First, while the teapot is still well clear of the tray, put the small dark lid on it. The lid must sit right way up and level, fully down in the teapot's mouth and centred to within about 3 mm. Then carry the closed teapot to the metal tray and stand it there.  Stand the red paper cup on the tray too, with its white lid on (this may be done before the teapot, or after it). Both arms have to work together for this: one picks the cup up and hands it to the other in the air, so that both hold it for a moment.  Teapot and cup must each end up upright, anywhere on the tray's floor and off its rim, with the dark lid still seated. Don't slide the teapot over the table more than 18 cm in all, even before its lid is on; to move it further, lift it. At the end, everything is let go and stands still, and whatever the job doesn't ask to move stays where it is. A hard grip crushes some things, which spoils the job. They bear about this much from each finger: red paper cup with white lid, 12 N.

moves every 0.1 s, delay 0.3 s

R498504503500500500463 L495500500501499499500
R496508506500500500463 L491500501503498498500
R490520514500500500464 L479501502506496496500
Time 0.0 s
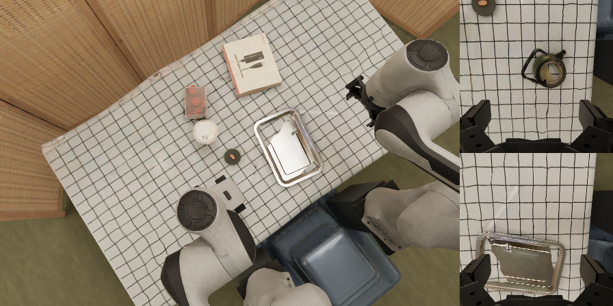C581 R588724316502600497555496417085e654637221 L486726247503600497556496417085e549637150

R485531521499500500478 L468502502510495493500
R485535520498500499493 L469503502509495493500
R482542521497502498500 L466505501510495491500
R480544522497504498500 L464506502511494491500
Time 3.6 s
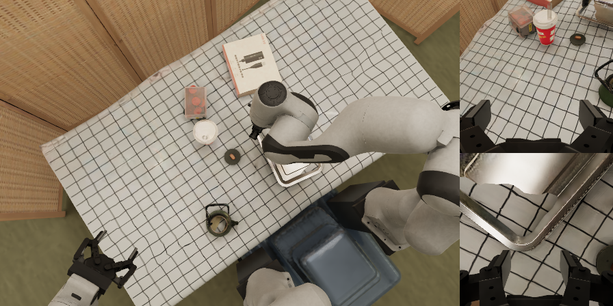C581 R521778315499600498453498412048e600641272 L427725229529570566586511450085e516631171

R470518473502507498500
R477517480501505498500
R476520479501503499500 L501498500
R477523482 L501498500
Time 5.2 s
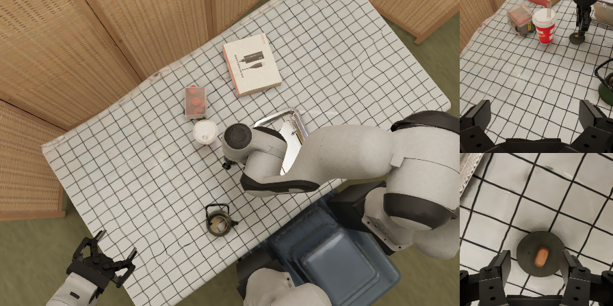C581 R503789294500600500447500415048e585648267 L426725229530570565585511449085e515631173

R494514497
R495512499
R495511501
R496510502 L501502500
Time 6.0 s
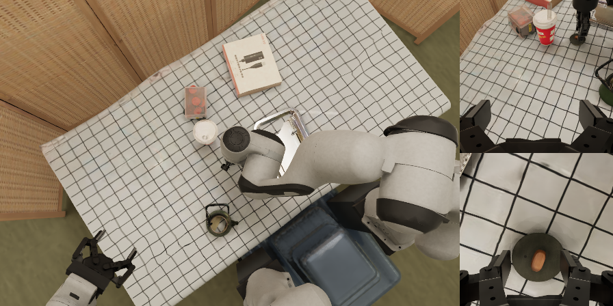C581 R502791294500600501445501417048e582650266 L426725229530570565585511449085e516631172

R498504500 L501502500
hold
R500498500
R501496500
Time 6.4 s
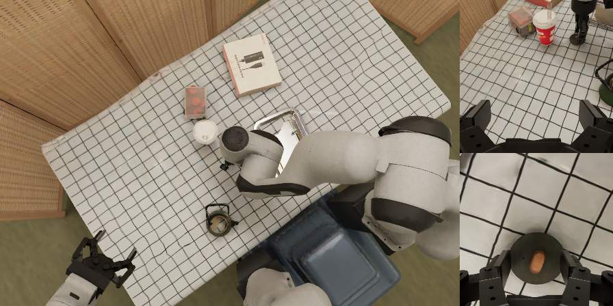C581 R501794294500600500444500417048e581652266 L426725229530570565585511449085e516631172

R501497500
R502497500
R502497500
R502497499
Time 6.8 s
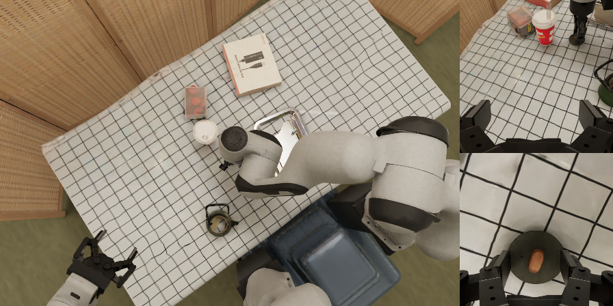C581 R501794294500600500444500417048e580652266 L426725229530569565585511449085e516631172

R502497499
R502497499
R502497499
R502497499
R502497499
R502498499
R503499499
R503499499
R503500499
R504500499
R504500499499500499460
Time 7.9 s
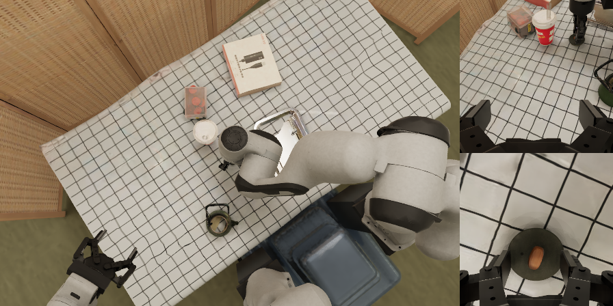C581 R500794294499600501444500417048e581652266 L426725229530569565585511449085e516631172

R503500499499500499460
R502500499499500499460
R501499500500500500467
R500500500500500500481
R500501500500500500485
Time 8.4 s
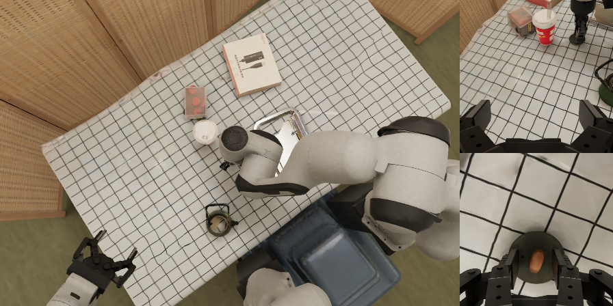C581 R501794294500600500444500417017e581652266 L426725229530570565586511449085e516631172

R499501501500500500485
R499501501500500500485
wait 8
R499495498
R498490497500499500490
R497476489499495501490
R496462482498492501490
R495450468496486502490
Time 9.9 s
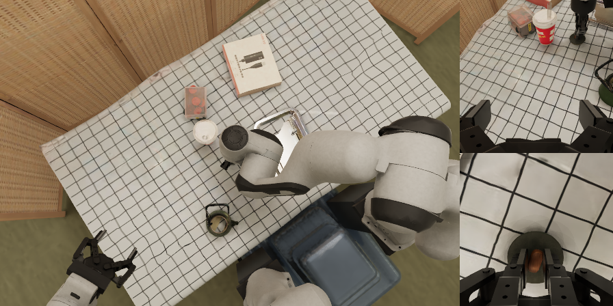C581 R501793294500600500444500417015e582651265 L426725229530570565586511449085e516631172

R495444457495483503490
R496445447494481503490
R498449441493480503490
R500459444494481503490
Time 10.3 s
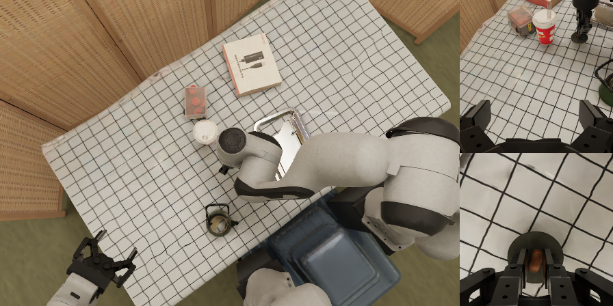C581 R498783286499600497455496411015e586647263 L426725229530570565586511449085e516631172

R500467451495483502490
R500474457496485502490
R499480459495486502490
R497483457495486502490
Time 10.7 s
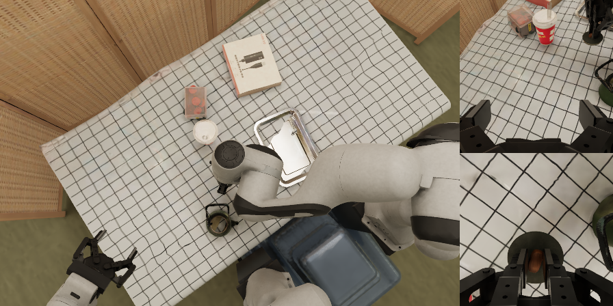C581 R495769268497599490475489404015e593641259 L426725229530570565586511449085e516631172

R495485457495486502490
R493492455496487502490
R491497454496487502490
R490501456496489501490
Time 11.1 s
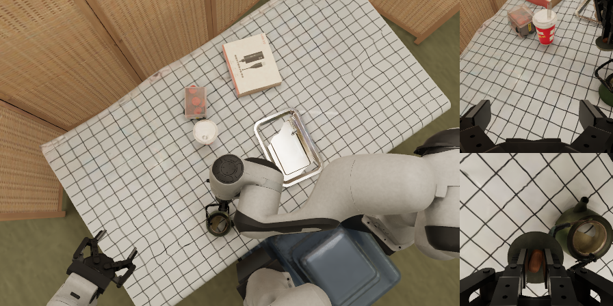C581 R494764256497599485490484402015e595640256 L426725229530570565586511449085e516631172

R489509462497491501490
R488515470497494501490
R487519477497496500490
R485521483498498501490
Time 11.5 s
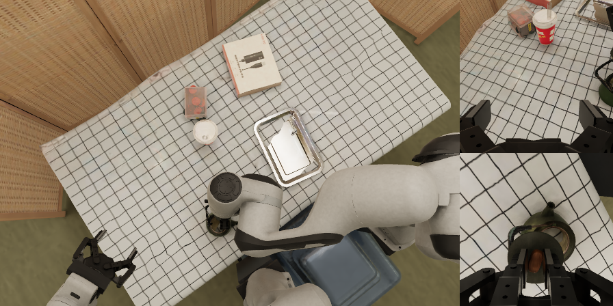C581 R493763242498598481503482402015e595640254 L426725229530570565586511449085e516631172

R484519487
R484517490
R486516492
R486515494
